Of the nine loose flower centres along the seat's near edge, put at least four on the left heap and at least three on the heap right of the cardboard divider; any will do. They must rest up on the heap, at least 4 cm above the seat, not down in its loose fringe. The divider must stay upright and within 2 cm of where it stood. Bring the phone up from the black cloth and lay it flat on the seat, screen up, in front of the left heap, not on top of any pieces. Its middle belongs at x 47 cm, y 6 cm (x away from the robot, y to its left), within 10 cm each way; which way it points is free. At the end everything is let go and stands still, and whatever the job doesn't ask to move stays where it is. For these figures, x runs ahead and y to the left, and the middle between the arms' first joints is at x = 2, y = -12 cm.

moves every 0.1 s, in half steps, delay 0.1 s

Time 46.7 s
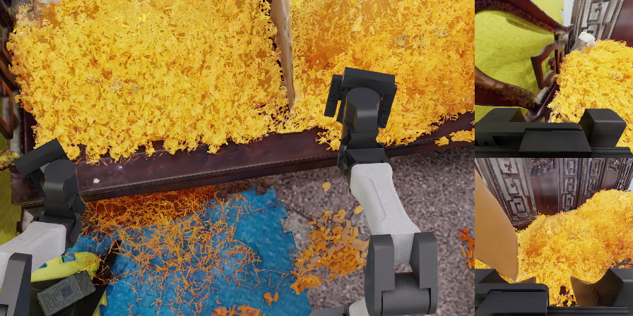C568 R560781395518539590598499481074 L391805367448530580584502554038

R499474498508502500500 L489498505504494501500
R499474498508502500500 L489500503504494501500
R499472498508502500500 L489502503502494501500
R498476499508502500500 L490502503
R498482501506502500500 L492500502
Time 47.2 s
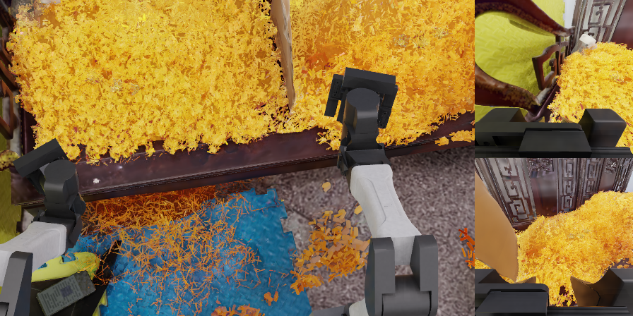C568 R560780395519538591598499480074 L391805367446529579583501556038

R498494501 L497498503
L499494502
L501496504
L501496504
L501496504
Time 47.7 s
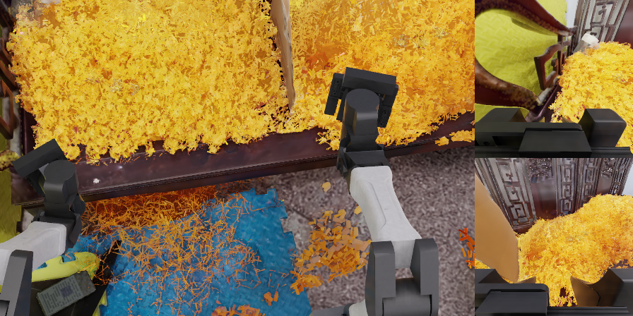C568 R560778395520536591598500479074 L390805367445529579582501557038

L501496504
L501498504
L501496504
L501498504
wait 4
L497502503500502500500
L494502508502504501500
L491504513
L494502514502506501500
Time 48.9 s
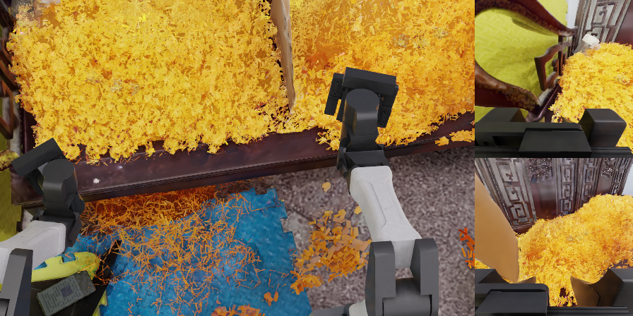C568 R560778395520536591598500479074 L388805368445528578582500558038

L496500516502508501500
L497498518502508501500
L496498520503510503500
L497500520503510503500
L497500518503510503500
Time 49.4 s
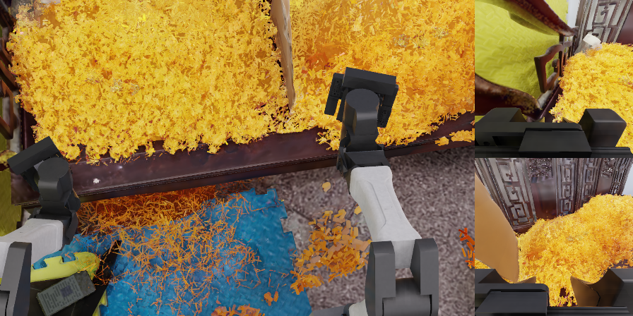C568 R560778395520536591598500479074 L386806370446527579582500557038

L497500520503510503500
L496498520503510503500
L496498520503510503500
L496498520503510503500
L497500520503510503500
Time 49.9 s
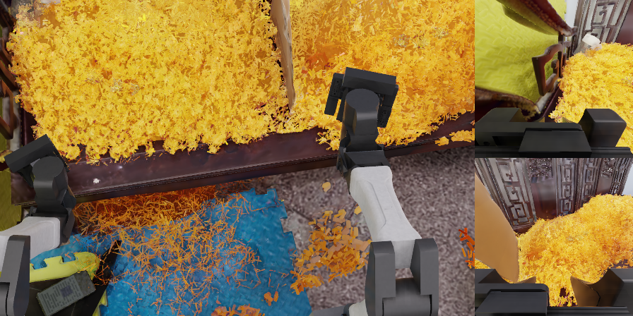C568 R560778395520536591598500479074 L384808373448526581584500554038

L497500520503510503500
L497500518501510504500
L497502518501508504500
L497504518503508503500
L499506517502508501500
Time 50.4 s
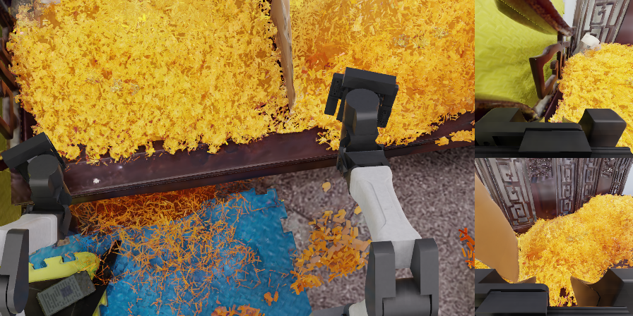C568 R560778395520536591598500479074 L382809376449525582585500553038

L500508513501508502500
L500506513501508502500
L502508512501506504500
L502512512501506504500
L501512510
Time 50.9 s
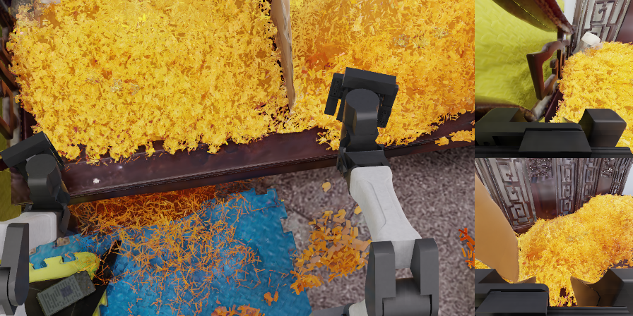C568 R560778395520536591598500479074 L381811377450524583586499552038

L501512510
L501508510
L500508513
L501508510
L499510511
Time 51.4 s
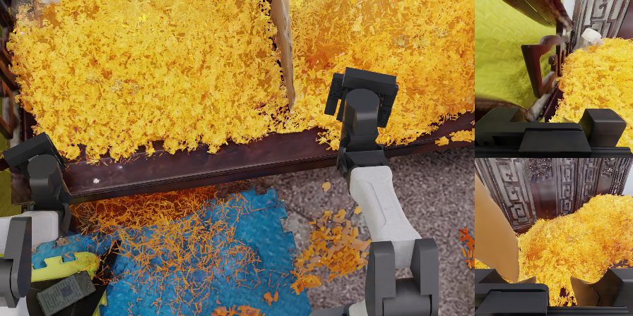C568 R560778395520536591598500479074 L381815379450524583586500551038

L499512511
L499512511
L499510511
L499510511
L499510511
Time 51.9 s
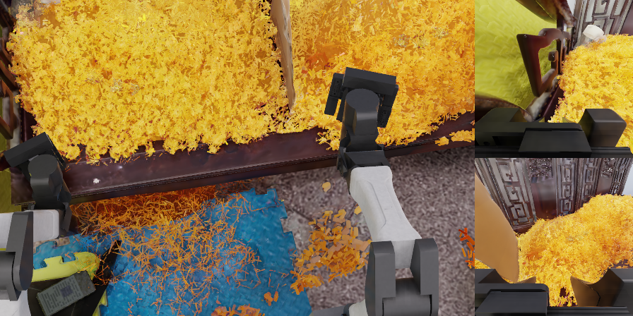C568 R560778395520536591598500479074 L380818380450524583586500551038

L501508510
L500508506
L500510506
L501510502
L500510500
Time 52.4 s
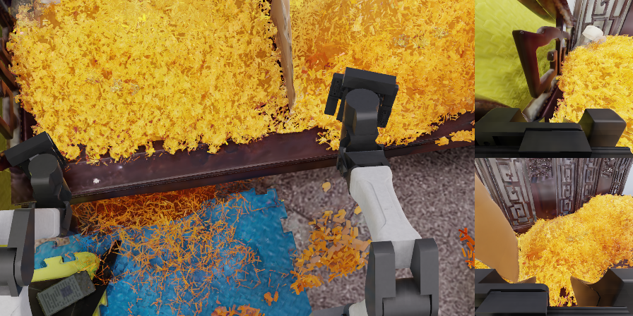C568 R560778395520536591598500479074 L380818382450522584586499551038

L499510498
L499510498
L499508498
L499508498
L501508498
L501510498
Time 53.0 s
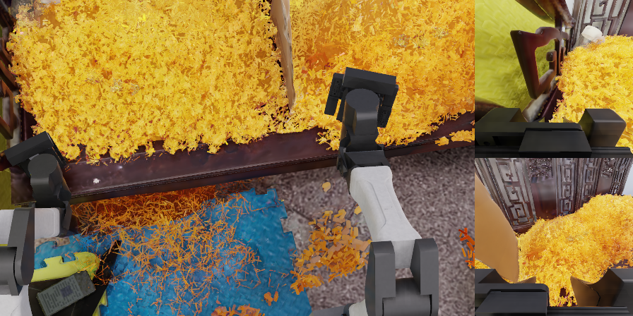C568 R560778395520536591598500479074 L380818382451522584587499550038

L501510496
L501508496
L501508496
L501508496
L501508496
L501508496
L501508496
L501508496
L501508496
L501508496
L501508496
L500500500500500500500
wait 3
L501504498498500501463
L501508496498500499463
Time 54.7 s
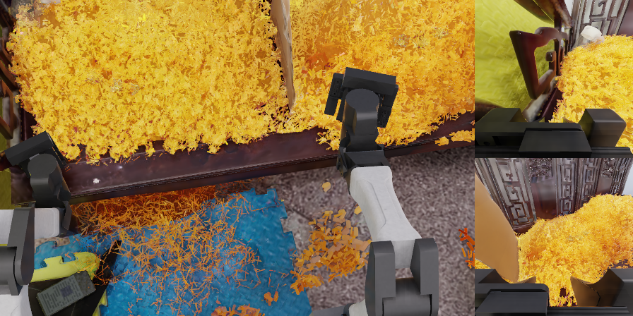C568 R560778395520536591598500479074 L380818382452522585587499549031

L498508494496498499476
L498506494498498499483
L498508494498498499483
L498508494498498499483
L498508494
L498508494
L498508494
L498508494
L497496497503498503490
L495486497508498506490
L499460496506498505490
L500436494
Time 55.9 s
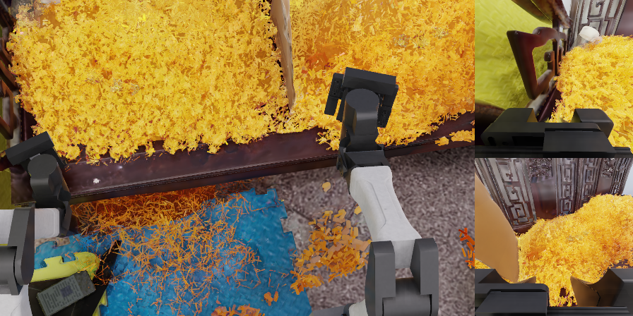C568 R560778395520536591598500479074 L380818383453521586588500548019

L515396495500504500490
L530356502498510499490
L564340527501530496490
L593348552503548495490
L618374565498564494490
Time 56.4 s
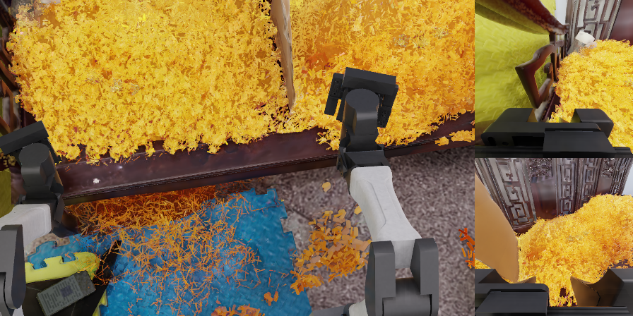C568 R560778395520536591598500479074 L383802384460527588591502541019

L632398563490574495490
L626408573490570495490
L612404588494562495490
L584418615499542496490
L563452627498528499490
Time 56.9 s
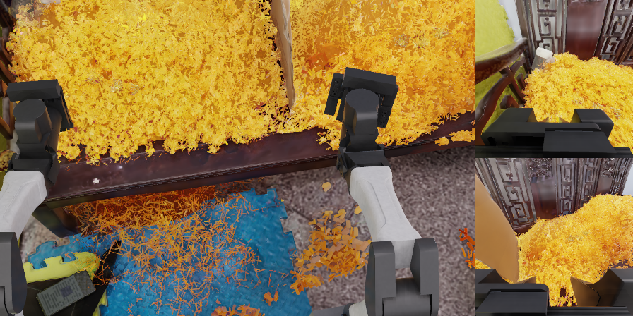C568 R560778395520536591598500479074 L401785403496532595600499505019

L542506598494514500490
L530538564494508500490
L523542529496506499490
L522524518
L520490519512504498490
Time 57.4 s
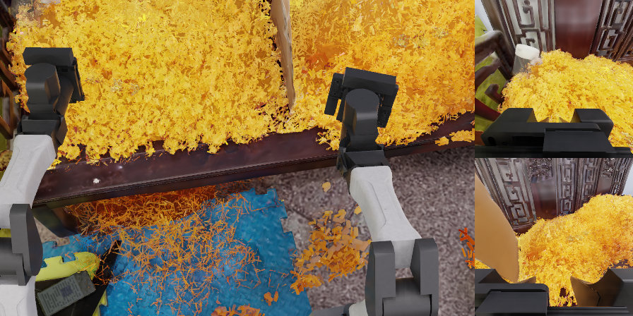C568 R560778395520536591598500479074 L404795415501540592600499500019

L520482519515502500490
L520482517515502500490
L519482515513502500490
L519482513510502499519
L519482513510502499519
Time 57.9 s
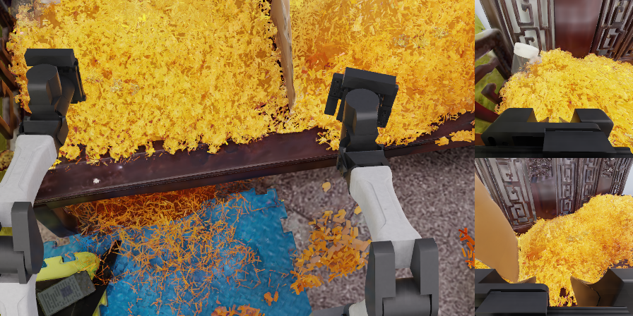C568 R560778395520536591598500479074 L404796416501539592600499499019

L518482511510502499518
L520482511510502499500
L517482509508502500500
L513482509508502500500
L506484507506500500500
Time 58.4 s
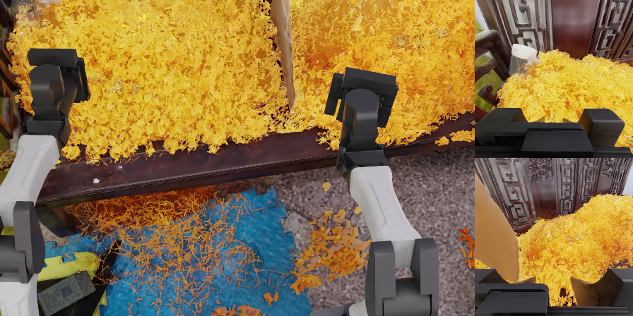C568 R560778395520536591598500479074 L406796417502538593600499498036

L500484506506500500500
L497486503
L494490502
L496494501
L496496499
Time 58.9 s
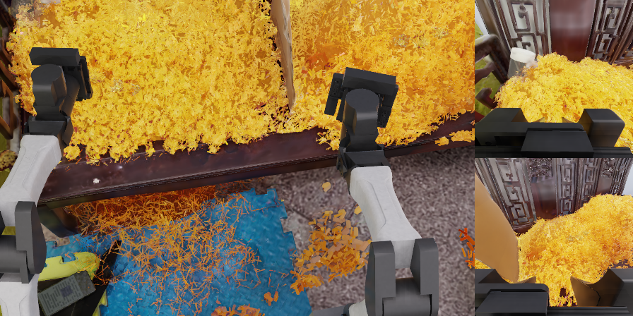C568 R560778395520536591598500479074 L407795418503535594600499497036

L496498499
L496498499
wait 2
L500472494
L499446490
L499442442492510502500
L498436394489520503500
L500444352485530505538
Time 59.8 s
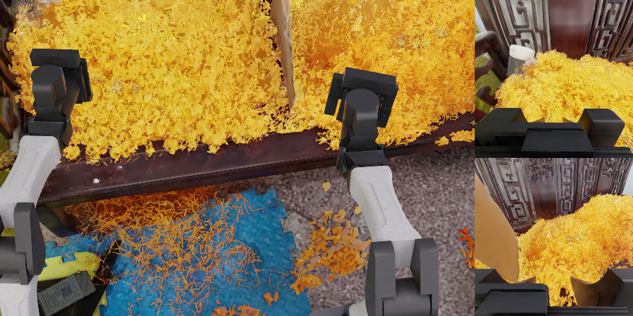C568 R560778395520536591598500479074 L408795411506541591600499494036

L494458341485534505538
L492488340483536505525
L497518336479540506500
L502534332476542505500
L506534331476542505500
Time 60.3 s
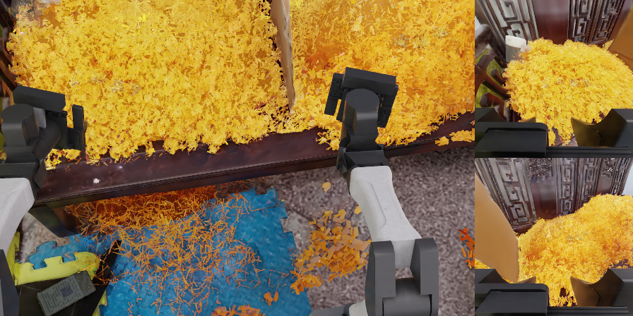C568 R560778395520536591598500479074 L406793379522552583597500474074

L505526334478544504500
L505520334479544506500
L504526332479544506500
L505534327476544505500
L500558331472546504500
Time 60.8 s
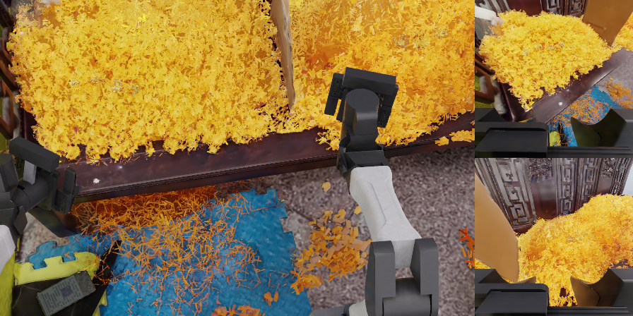C568 R560778395520536591598500479074 L405799350536562569589498455074

L493576337470548505500
L485604358468550505500
L481622372468552505500
L474636406472552504500
L467648426474550504500
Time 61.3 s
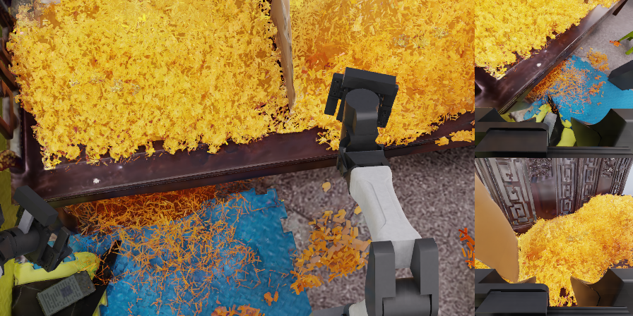C568 R560778395520536591598500479074 L400817324549575544575490435074

L463650446480548504500
L458644465485546505500
L450642488492544507500
L439642512499540511500
L440640528506528513500
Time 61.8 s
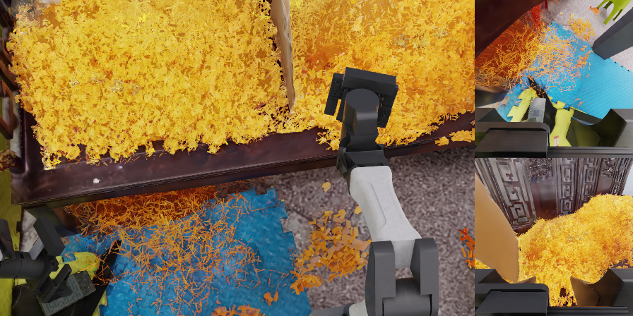C568 R560778395520536591598500479074 L396850310559580512555471422074

L443638534510518512500
L453614537512510511500
L455592538511506509500
L463564536511504509500
L468548533509502508500
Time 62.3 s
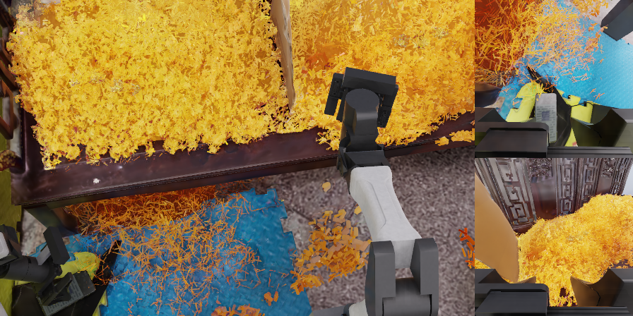C568 R560778395520536591598500479074 L389875313558581507548473417074

L475528522506502507500
L483514513
L486506508
L487504506
L487502506
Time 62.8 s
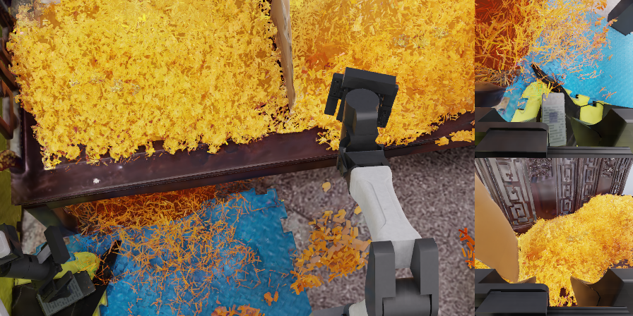C568 R560778395520536591598500479074 L388879316557582509547476415074

L487502504
L489502503
L494502500
hold
L501502496
hold
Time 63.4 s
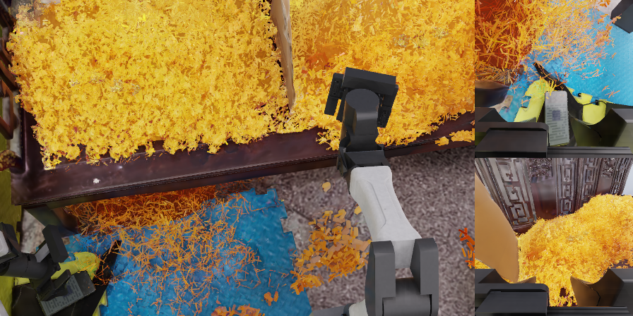C568 R560778395520536591598500479074 L386880316556583509548477415074

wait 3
L501506498
L500512494500498500500
L499520490500496500500
L499524490
L498526494
L499526496
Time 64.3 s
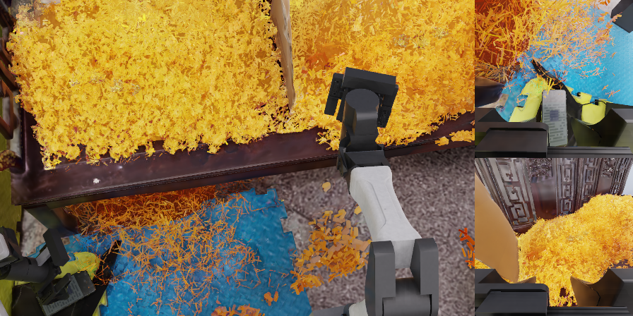C568 R560778395520536591598500479074 L386883314556582509548476416074

L500524500
L498522507
L495520512
L493518512
L495514510
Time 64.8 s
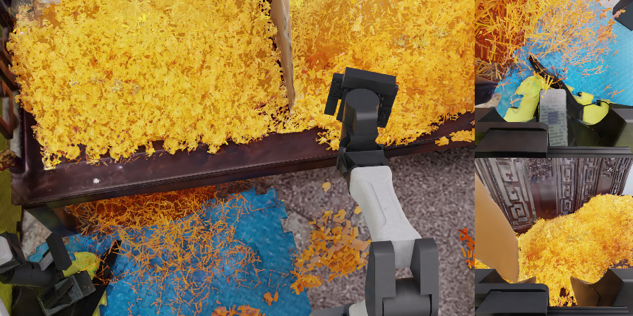C568 R560778395520536591598500479074 L387887313556582508548475416074

L498512507
L499510504
L502508499
L505506494
L507506489
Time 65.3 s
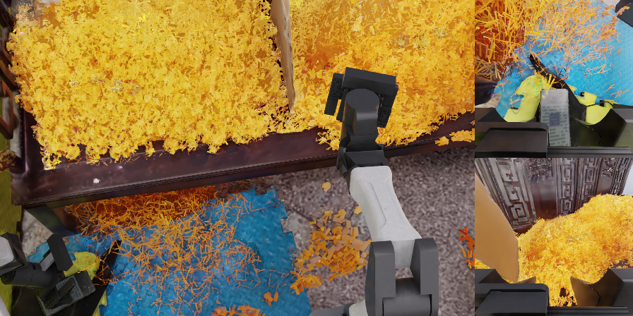C568 R560778395520536591598500479074 L386889313556582509549476416074

L509506487505498503500
L511506482507498504500
L513504480510498505500
L515504479510498505500
L513502481510498505500
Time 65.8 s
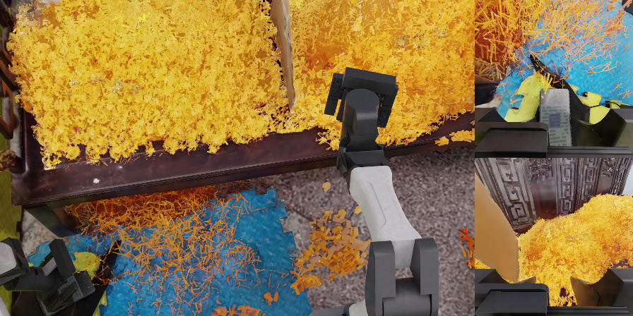C568 R560778395520536591598500479074 L387890313553584515549484414074

L513502480510498505500
L513502481510498505500
L511502482510498505500
L510502484507498504500
L509502489506498505500
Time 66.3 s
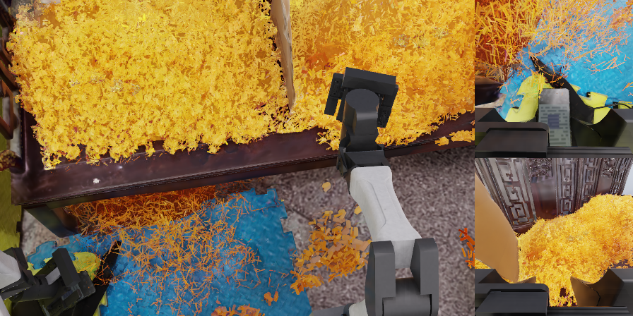C568 R560778395520536591598500479074 L387891311548584524550497413074

L507504489
L506504492
L506504492
L507504489
L507502489496498499481
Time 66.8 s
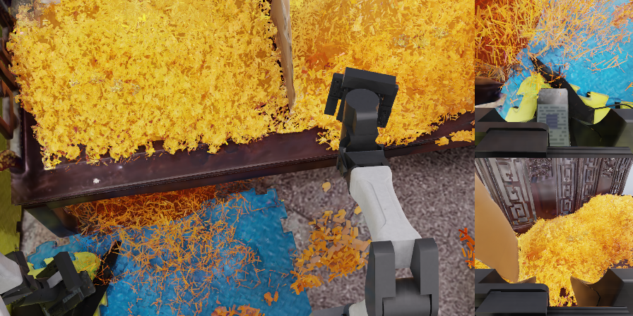C568 R560778395520536591598500479074 L387891311547584526550499413074

L507502489496498499481
L507502489496498499488
L509502487496498499490
L507502488496498499490
L504502493498498499490
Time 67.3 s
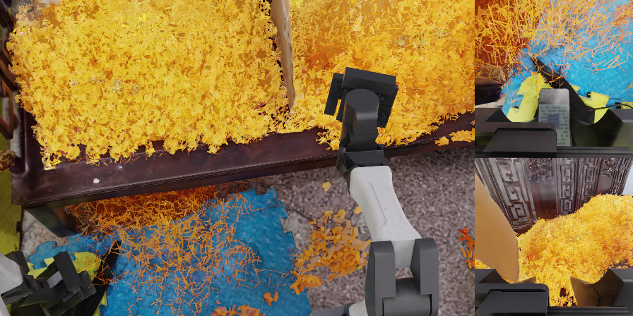C568 R560778395520536591598500479074 L387891311547584527550499413066

L502502493
L502502493
L504502493
L505502494
L503502495
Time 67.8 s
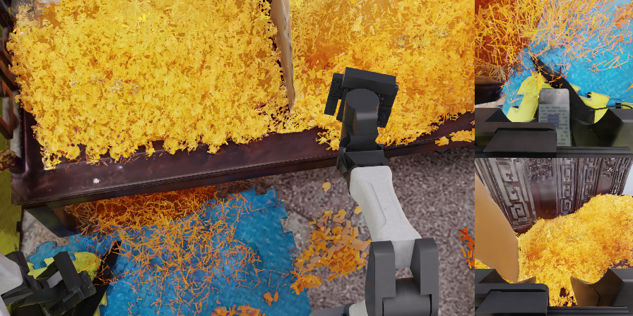C568 R560778395520536591598500479074 L387891311547584527551500414066

L502502493
L502502493
L503502495
L510498497499500496490
L515492502502500491490
L517468501500500494490
L519444501
L525396507499500498490
L524358530503504503490
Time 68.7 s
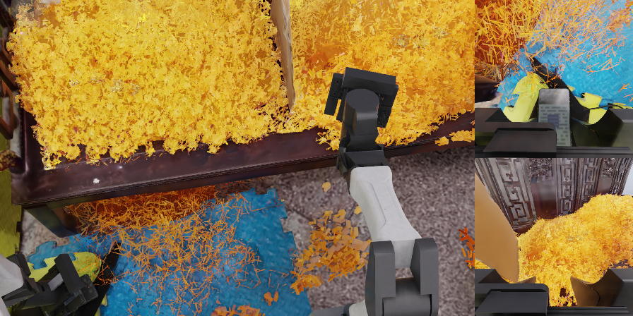C568 R560778395520536591598500479074 L390889307548584523552494415066

L523334568515510508490
L526332586521516506490
L539336582520518504490
L551342560513520500490
L561344544506520498490
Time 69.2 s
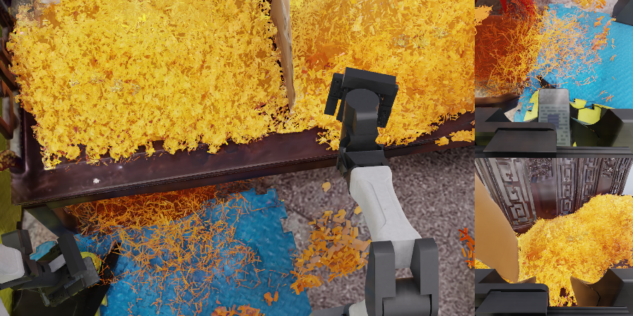C568 R560778395520536591598500479074 L397859315546585523544501410066

L563344537503520497490
L562340546506522498490
L561334551510522497490
L561330551510522499490
L562330548510522497490
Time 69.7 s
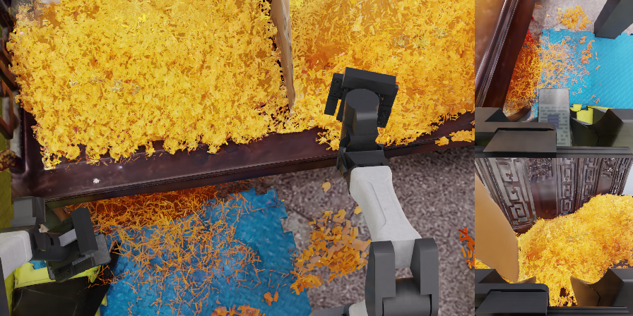C568 R560778395520536591598500479074 L410829325549585518529503404066

L555342567508522498490
L549352586510520497490
L531390618508514498490
L517432635506510498490
L503476637501508498490
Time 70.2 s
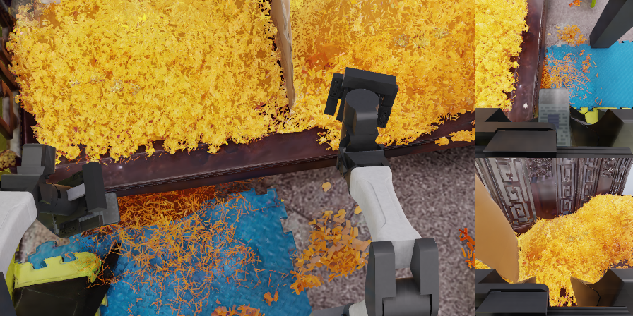C568 R560778395520536591598500479074 L418807346550585516521506402066

L498494632501506498490
L500510592497506497490
L503520558494506493490
L502520520494506493490
L503514510496506493490
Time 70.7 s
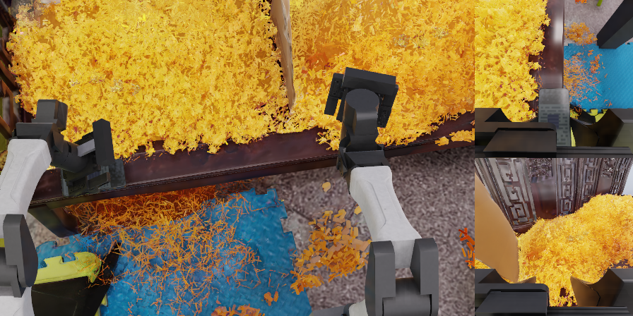C568 R560778395520536591598500479074 L418818362550587506520496402066

L502498514504506493490
L503496516508506493490
L503496516510504493490
L503496516510504493490
L503496516508504493490
L503496516508504493490
L503496518508504493490
L503496518508504493490
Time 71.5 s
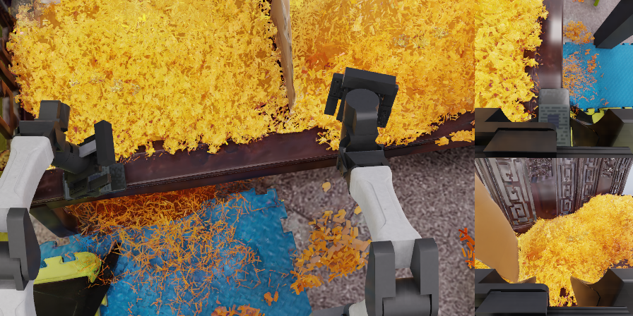C568 R560778395520536591598500479074 L417819361550586504519494402066

L503496516509504495490
L503496516510504497490
L503496516510504497490
L505496515508502498490
L504496513508502498490
